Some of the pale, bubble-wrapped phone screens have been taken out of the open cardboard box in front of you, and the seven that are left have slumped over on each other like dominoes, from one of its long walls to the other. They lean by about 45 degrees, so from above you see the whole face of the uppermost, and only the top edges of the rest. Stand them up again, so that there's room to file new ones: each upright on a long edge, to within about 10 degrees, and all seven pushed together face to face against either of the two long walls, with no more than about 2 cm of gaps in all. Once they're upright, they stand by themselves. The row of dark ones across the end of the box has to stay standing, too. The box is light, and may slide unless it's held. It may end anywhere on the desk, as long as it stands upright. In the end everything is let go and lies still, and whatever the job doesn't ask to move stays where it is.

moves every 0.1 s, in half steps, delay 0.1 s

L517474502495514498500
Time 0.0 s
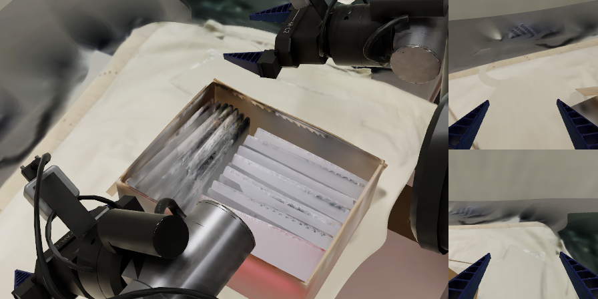C550 R506669454411526538540501592104e627632401 L449670359437558552564500577103e546636288

L535450506490530499500
L543440508489536501494e447474429
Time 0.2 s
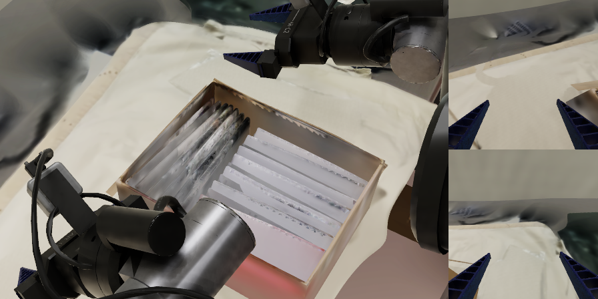C550 R506669454411526538540501592104e627632401 L452667359442560555569501572103e544635284

L552452508489534501494e451472436
L562464509488534500493
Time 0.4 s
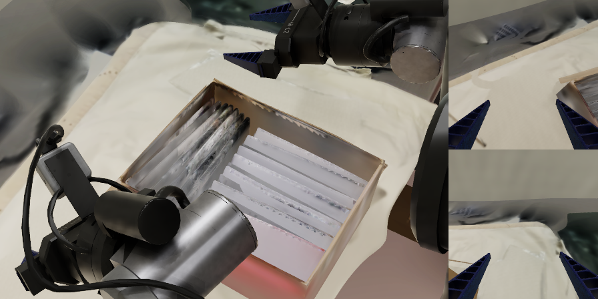C550 R506669454411526538540501592104e627632401 L457661360449562559578503563100e539632278

L565470510488534500500
L564478508488534500495
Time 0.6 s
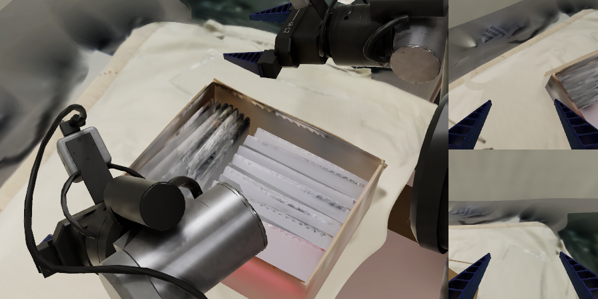C550 R506669454411526538540501592104e627632401 L464658361457565563585505553096e535630273

L565482510488536500500
L565486510488536500495
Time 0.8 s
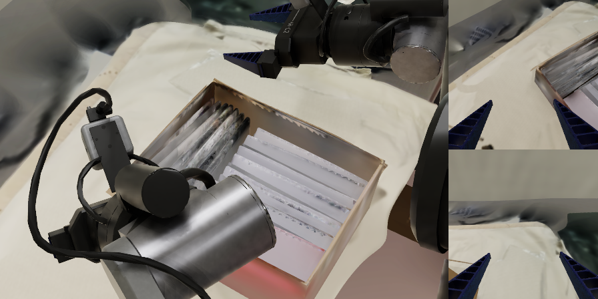C550 R506669454411526538540501592104e627632401 L471656362466568565591506541093e532628270

L563488511488534500500
L562492509488534500494
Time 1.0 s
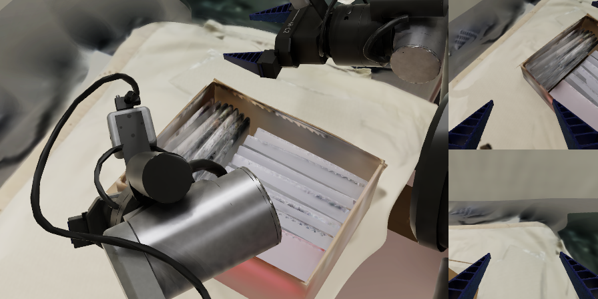C550 R506669454411526538540501592104e627632401 L477655363475571566595507529090e528626268

L562492509488536500500
L561496507488536500495
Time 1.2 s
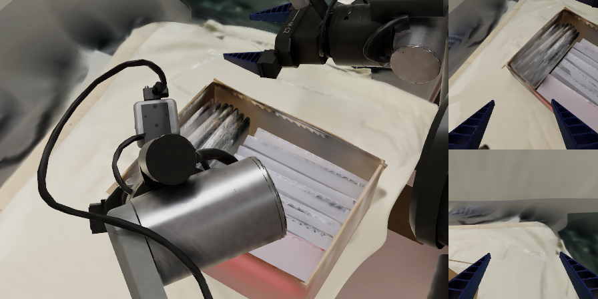C550 R506669454411526538540501592104e627632401 L484655364484574565598507516086e525624267

L559496508490536499500
L559500508490534499495
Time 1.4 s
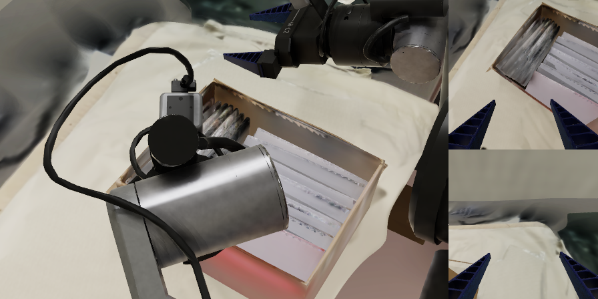C550 R506669454411526538540501592104e627632401 L491655364493577564600507503084e521623267

L557500508489534501500
L558500507488536500495
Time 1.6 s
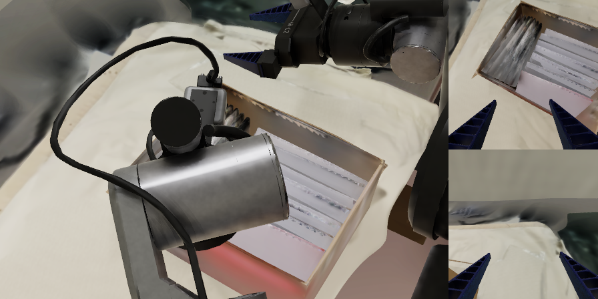C550 R506669454411526538540501592104e627632401 L497655365501579561599506491081e517622268

L554500507488534500500
L530502504493520499500
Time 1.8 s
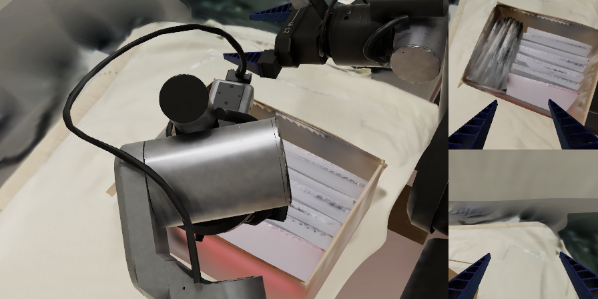C550 R506669454411526538540501592104e627632401 L503655366509582557597505478078e514621270

L526504502493518499500
L530504501493522499500
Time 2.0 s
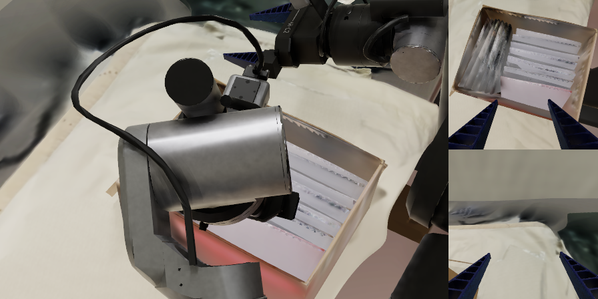C550 R506669454411526538540501592104e627632401 L506655366513583554595504471077e511621273

L531502503493522499500e464482513
L517502502496512500500e470480503
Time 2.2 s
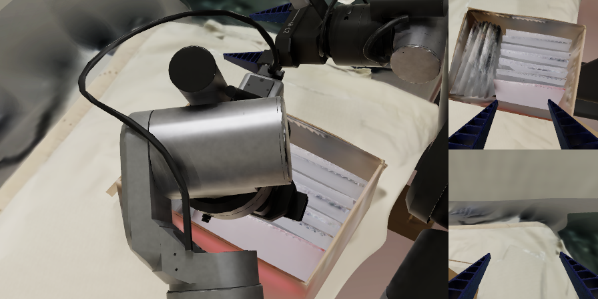C550 R506669454411526538540501592104e627632401 L510655366518584551593503463077e508620274

L513502502496510502493
L514502501496510500493
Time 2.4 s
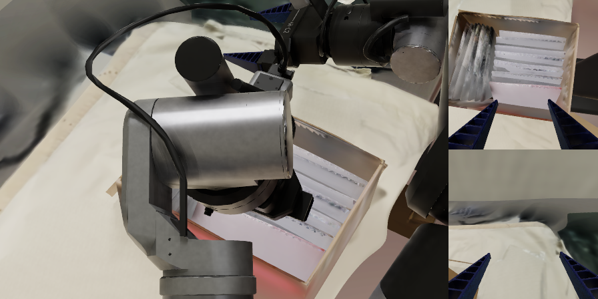C550 R506669454411526538540501592104e627632401 L512655367520585549591503459076e505618275

L514502501496510497500
L515502503497510499500e478484505
